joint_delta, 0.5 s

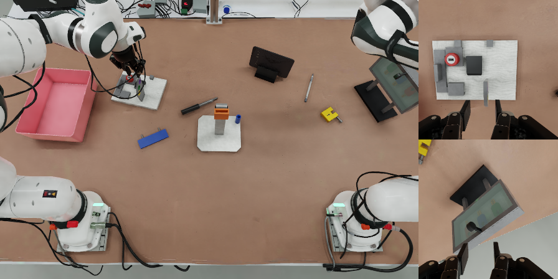R joints 8 -6 1 -122 -40 104 -44, 501 -604 342, 0 -63 -77, 93 -30 24, 39. L joints -1 7 -20 -124 4 131 -10, 516 339 181, 0 0 -100, -23 -97 1, 37. Camera -96 30 1036, 36 0 -93, 0 -100 0

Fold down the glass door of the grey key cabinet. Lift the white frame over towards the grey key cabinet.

R514411512315346592411498 L500501499503502499497499
